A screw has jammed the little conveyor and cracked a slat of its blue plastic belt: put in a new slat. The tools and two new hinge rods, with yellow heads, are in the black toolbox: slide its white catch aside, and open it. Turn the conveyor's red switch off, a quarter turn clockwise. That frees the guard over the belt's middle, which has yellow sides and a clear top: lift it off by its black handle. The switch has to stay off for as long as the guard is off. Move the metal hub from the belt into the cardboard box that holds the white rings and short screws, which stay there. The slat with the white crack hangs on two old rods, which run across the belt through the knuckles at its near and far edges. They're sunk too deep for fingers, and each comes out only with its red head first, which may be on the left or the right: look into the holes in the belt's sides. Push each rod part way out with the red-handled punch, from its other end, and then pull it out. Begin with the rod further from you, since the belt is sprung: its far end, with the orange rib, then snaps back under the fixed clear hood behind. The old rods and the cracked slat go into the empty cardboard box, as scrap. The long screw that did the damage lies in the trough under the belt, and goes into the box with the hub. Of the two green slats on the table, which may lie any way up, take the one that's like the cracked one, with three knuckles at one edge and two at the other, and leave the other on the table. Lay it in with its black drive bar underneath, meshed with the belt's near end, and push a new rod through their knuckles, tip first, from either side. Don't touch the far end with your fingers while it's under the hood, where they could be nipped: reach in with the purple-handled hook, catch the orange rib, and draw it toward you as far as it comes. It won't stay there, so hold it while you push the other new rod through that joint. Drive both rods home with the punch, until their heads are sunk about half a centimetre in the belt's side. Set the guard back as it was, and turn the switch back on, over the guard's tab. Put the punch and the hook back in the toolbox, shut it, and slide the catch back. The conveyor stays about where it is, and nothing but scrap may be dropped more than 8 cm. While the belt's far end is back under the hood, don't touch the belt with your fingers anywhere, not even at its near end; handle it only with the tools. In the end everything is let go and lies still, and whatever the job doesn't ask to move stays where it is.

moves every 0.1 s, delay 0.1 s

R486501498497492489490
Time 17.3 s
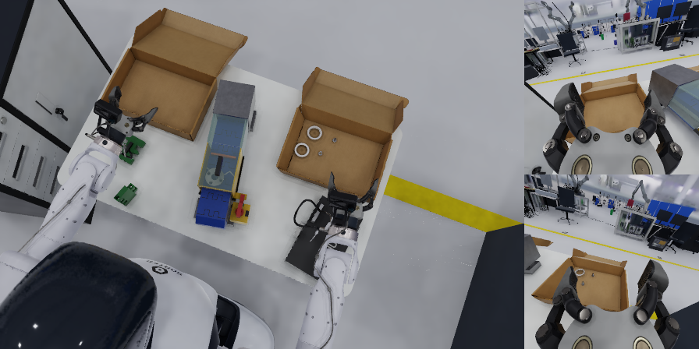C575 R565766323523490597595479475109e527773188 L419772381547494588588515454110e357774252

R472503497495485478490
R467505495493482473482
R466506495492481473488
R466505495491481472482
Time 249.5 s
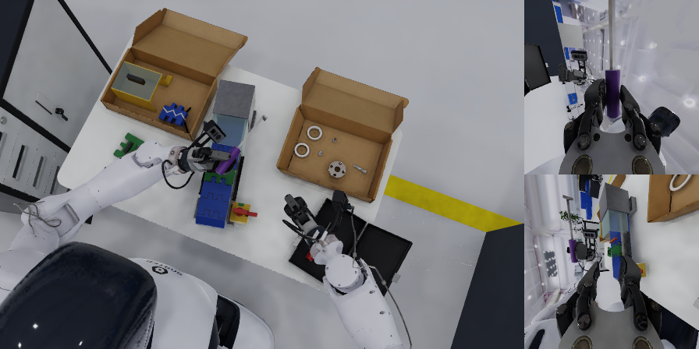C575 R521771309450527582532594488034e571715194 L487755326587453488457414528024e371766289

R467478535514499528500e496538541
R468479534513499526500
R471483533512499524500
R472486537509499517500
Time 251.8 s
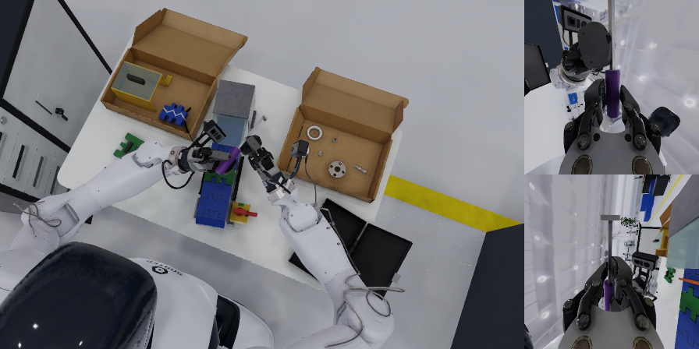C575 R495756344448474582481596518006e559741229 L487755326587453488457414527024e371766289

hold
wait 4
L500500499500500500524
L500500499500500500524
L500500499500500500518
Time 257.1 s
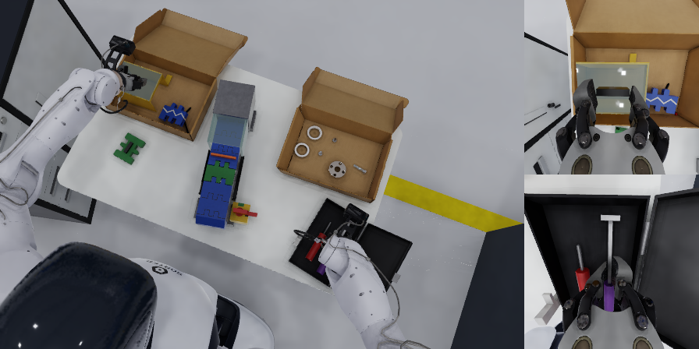C575 R564824286518594530585501447006e570723203 L405805409521582554594499465059e357738307

R499501498 L500500500500500500486
R499501498
R499501498
R500501499
R500501499
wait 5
R500501499500500500514 L500494500
R500501499500500500514 L500488500
R501479500500500500511 L500465501
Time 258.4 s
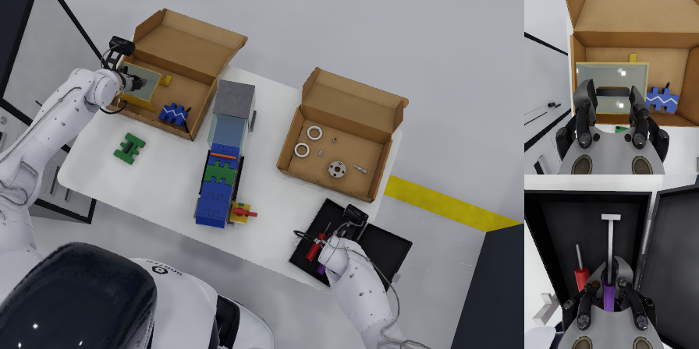C575 R564825285517594530585501448012e571723203 L405805408521582553594499465059e356738307

R502456503 L501444502
R512443501505500499500 L507439496502503499490
R518443496508500499500 L511446487502506499490
R529451485508501499500 L520465466501515499490
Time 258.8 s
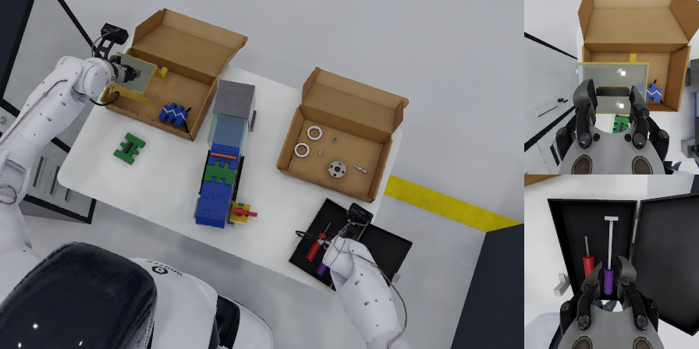C575 R565811283516594531585503448018e571716196 L405786406522582553593499463059e351732306

R534456481509501499500 L528477451501522499490
R544470472510502499536 L532487439500525500490
R549482467510502499536 L533489437500525500490
R554494460508503499540 L532488438500525500490e484499486
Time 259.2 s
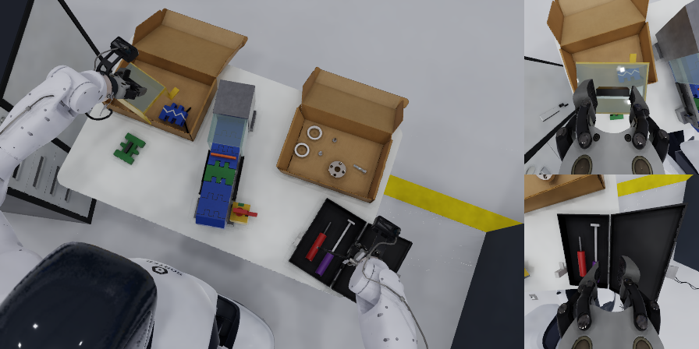C575 R578796274515589543586510449039e567707178 L416777387537582544578499437059e342729301

R554500458507503500538 L531488438500525500490e488500488
R535513474504502499527 L531487439500524500490
R516524492501502499512e505500510 L531487439500524500490
R500529505e510506518 L534488438500525500490
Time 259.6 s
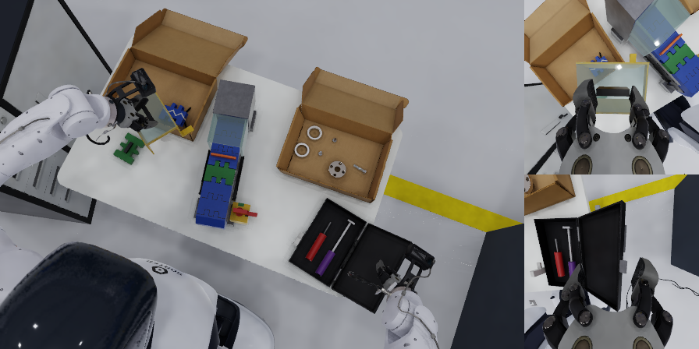C575 R595799262516585550584514448085e563703170 L429773362550582529551499414059e337728297

R501529505 L535488439501525500490
R500517503 L541490447501524499490
R499506501 L546492455500524499490
R501499502 L552496469500521500490
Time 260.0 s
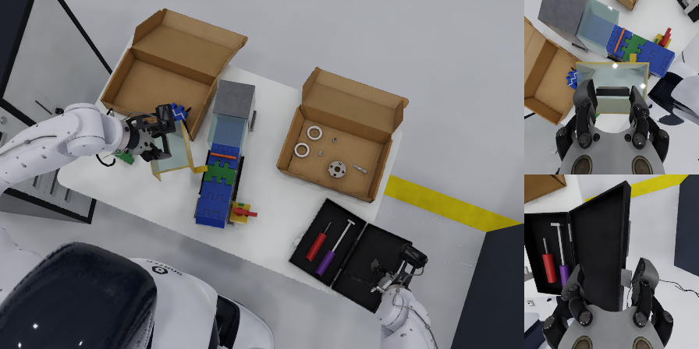C575 R594808263516586549584514448086e566705175 L444769339557582510518500402059e340729299

R501499502 L556497480500519500490
R501499502 L562500488500518499490
R501499502 L567502493500518499490
L540517499500510500490
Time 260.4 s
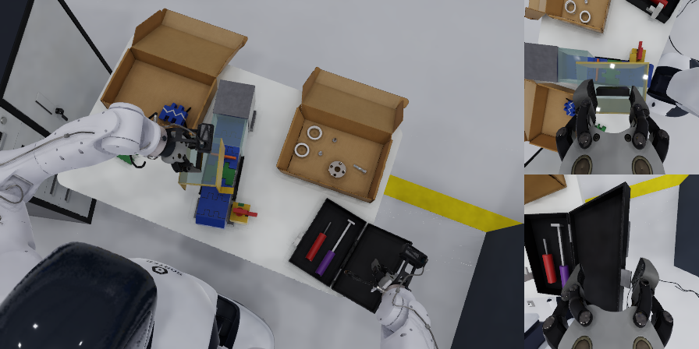C575 R594808263516585549584514448086e566705175 L468769331558581493489500401059e358735309

L513530505
L499524505e499502499
L499510500e499498501
hold
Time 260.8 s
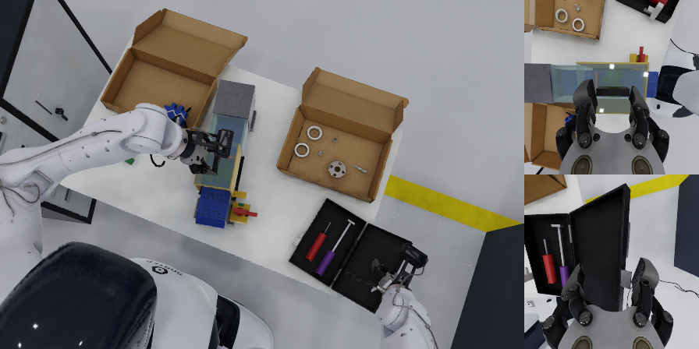C575 R595808264516585550584514448086e566705175 L475777331557581490483500401059e366738311

hold
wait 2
R493490502500500500493 L501510503499500501490
R487481503500500500493 L501521504
R487475505499500498483 L501530502
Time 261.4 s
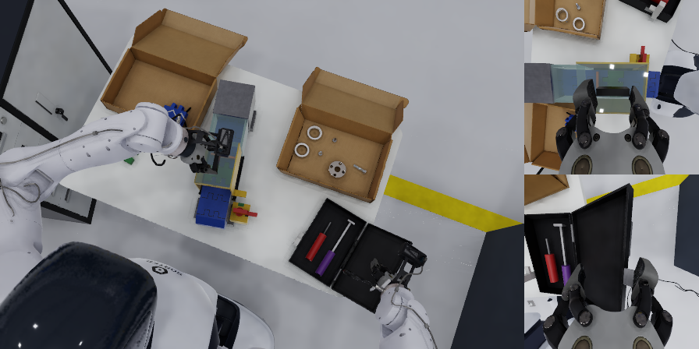C575 R593806264516586549584514448082e565704175 L475778332557581490483500401059e366738311

R487475507498500496486 L500533499
R482472512497499493475 L500526499
R477470515495498490482 L500517499
R469471521497498494478 L501510500
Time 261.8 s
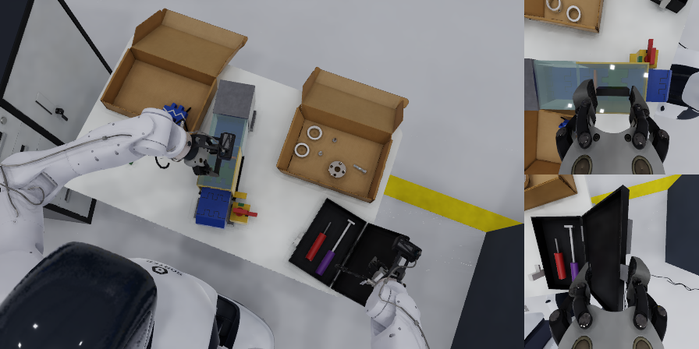C575 R588796266524586544584503446057e564702172 L475789333557582490484499401059e367741310

R463474525500498499486 L501509499
R457481527502497499487 L500506499
R455486527502497498494 L500503499
R454494526503494492500
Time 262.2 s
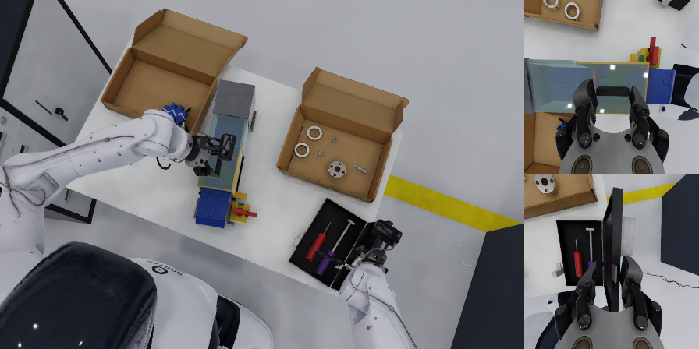C575 R575787274529586543585498447037e566705176 L475791333557582490484499401059e367742309

R456499524503492487500
R458511521502489484500
R474511511500492491500
R487508501499497499500
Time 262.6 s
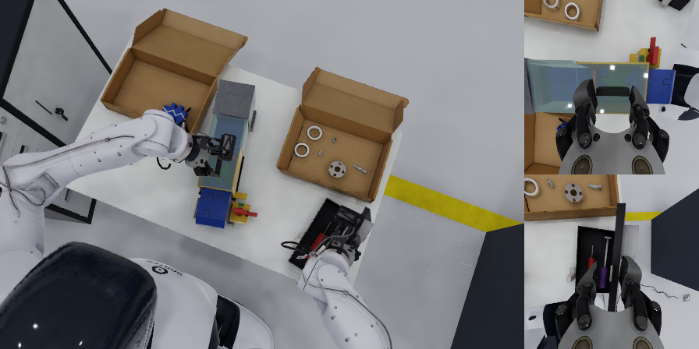C575 R560787284539577550588484456036e569711186 L475791333557582490483499401059e367742309

R499501498
R500501498
hold
hold
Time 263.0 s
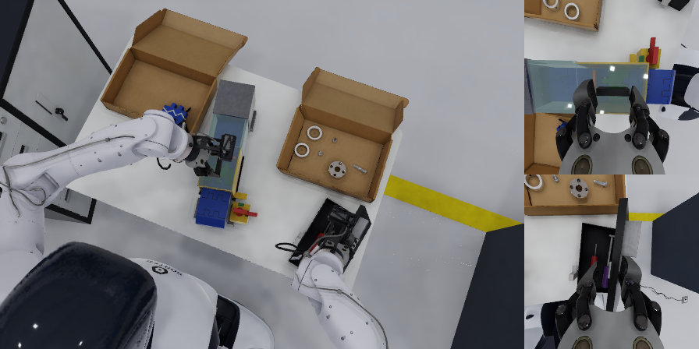C575 R558788284539577551589483457036e570714188 L475791333557582490483499401059e367742309

R490514507496495492500 L499502499500501501490
R484514509498502487500
R466524514498508479500e453639520 L499502499
R473529508498515477500e351702488 L499502499
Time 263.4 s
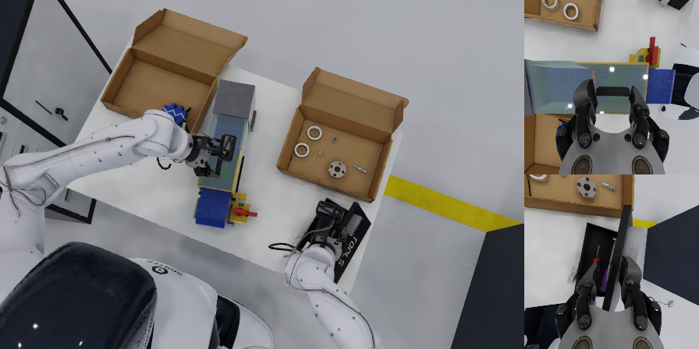C575 R553791289541574553590473467036e568724193 L475792333556582489483499402059e367742309

R478539502495521475500e310698486 L499502499
R495548484491530475500e306671483 L499502499
R517561462484539474500e311634481 L499502499
R526571447479540477500e329596480
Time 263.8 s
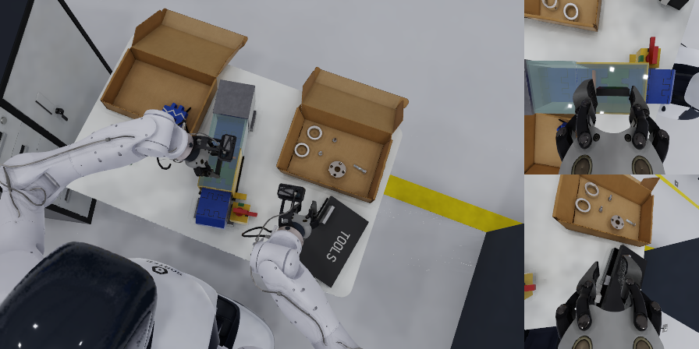C575 R537791307544561566589463475036e550757199 L475792333556582489483499402059e367742309

R522576442477535482500e354563483
R511563447480526489500e396534486
R499541464487514497500e444513492
R497514488496504501500
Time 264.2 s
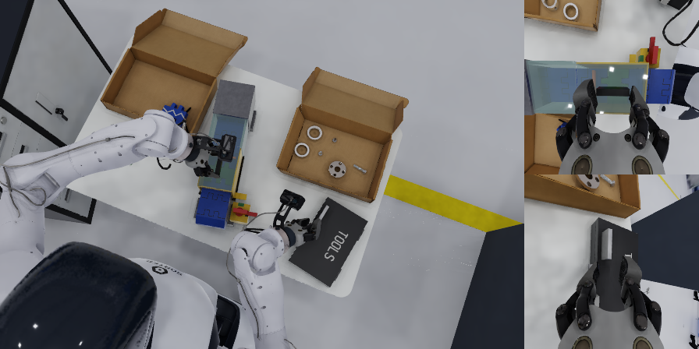C575 R542809295572558537569441458036e514778195 L475792333556582489483499402059e367742309

hold
hold
hold
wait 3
R500500500500500500527 L500501499500500501516
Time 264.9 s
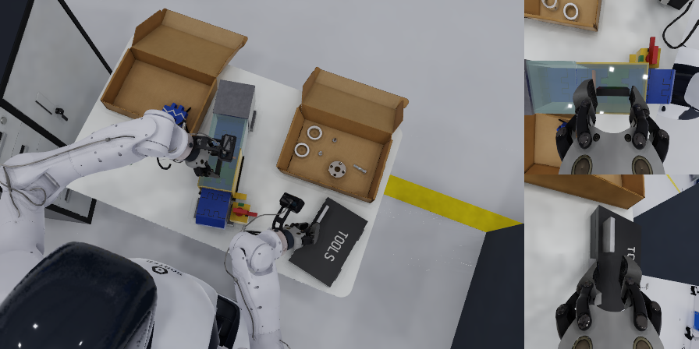C575 R542811293573559535569441457036e510778194 L475792333556582489483499402059e367742309

R500500500500500500527 L500501499500500501516
R500500500500500500518 L500500500500500501513
L501498502
L501498502
